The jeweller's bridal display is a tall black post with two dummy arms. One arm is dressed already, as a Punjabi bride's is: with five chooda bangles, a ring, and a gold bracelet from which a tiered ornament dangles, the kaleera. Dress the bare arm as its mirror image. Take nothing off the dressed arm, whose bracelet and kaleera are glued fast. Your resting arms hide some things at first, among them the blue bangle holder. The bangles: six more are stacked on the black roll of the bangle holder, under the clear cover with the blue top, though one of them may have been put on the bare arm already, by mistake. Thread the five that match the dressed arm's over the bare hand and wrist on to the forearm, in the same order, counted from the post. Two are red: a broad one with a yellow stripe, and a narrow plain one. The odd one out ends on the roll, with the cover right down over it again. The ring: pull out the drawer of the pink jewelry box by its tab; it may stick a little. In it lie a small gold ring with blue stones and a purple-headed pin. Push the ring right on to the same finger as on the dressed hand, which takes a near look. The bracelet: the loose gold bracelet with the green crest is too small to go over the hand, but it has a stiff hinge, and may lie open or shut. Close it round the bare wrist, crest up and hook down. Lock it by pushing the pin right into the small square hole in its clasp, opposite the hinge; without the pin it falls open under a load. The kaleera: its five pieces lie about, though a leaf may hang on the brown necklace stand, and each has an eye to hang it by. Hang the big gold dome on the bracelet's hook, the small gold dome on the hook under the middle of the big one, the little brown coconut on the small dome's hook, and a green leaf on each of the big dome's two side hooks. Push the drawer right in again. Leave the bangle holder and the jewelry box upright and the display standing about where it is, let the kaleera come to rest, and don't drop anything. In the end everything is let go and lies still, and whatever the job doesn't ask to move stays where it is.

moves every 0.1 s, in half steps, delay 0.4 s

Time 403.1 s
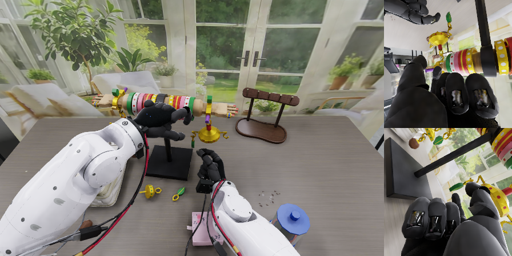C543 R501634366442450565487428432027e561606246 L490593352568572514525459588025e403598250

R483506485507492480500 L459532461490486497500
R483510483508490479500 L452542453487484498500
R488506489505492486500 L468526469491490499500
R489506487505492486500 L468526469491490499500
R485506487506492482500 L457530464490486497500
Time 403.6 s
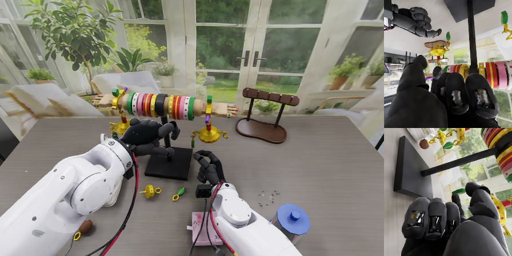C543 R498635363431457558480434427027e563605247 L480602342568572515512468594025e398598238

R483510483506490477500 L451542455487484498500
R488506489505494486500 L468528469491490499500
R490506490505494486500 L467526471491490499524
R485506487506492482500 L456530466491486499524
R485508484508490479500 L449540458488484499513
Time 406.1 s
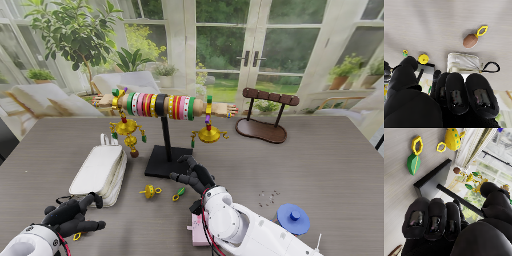C543 R482641349403512523475478406061e572600254 L427640311560578520455513588046e390582195

R478506489509488477500 L444540516484476505500
R479506492510488473500 L447544526484476505500
R482504494508490479500 L462534525488482503500
R479504492509488477500 L479516515493490503500
R475508490509486470500 L495504506
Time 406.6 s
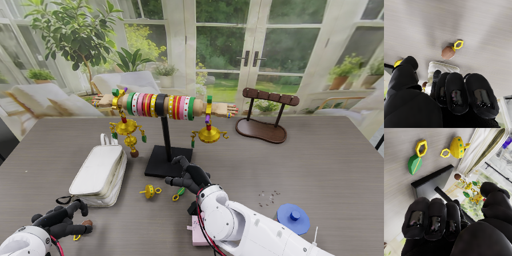C543 R478642348405525517479487403061e572598256 L416648311555581519442521579046e391584197

R471506492512486467500
R470504493513484468500
R467506494513484468500
R471508496513484468500
R470508498513484468500
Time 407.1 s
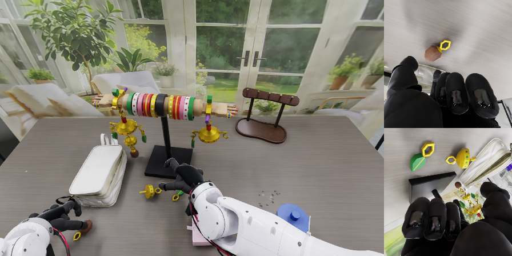C543 R474644346412547511488499401061e572596261 L410654315551584518434525571046e391588203

R474510498512484467500
R474510501512484467500
R476512502515484466500
R479514505512486469500
R482512502509488474500
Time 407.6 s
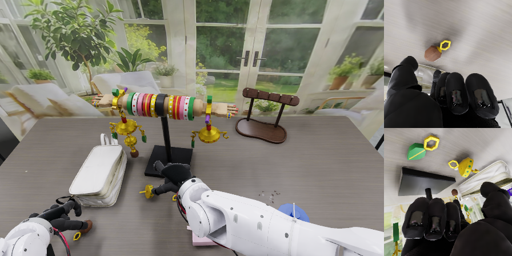C543 R467647345430571506505513401061e568591270 L410654315551584518434525571046e391588203

R486510505508490479500
R488510503510490480500
R489512505510492480500
R490512503507492480500
R490510503506494485500
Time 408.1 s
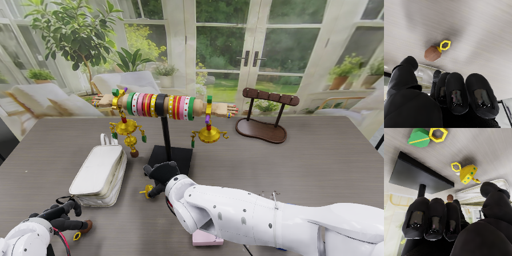C543 R463650345448585506519519404061e563586277 L410654315551584518434525571046e391588203

R495504504503496492500
hold
hold
hold
hold
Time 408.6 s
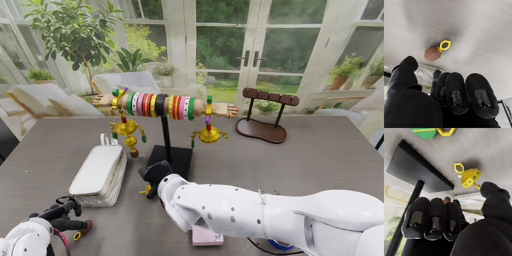C543 R461652346461592509529521407061e559583281 L410654315551584518434525571046e391588203

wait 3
R497516498500498503500 L503516500
R495528496 L504528498500498500500
R499532494 L507528497498496499500
R499526494 L506522499
R498522496 L503518502
R500520497 L502518501
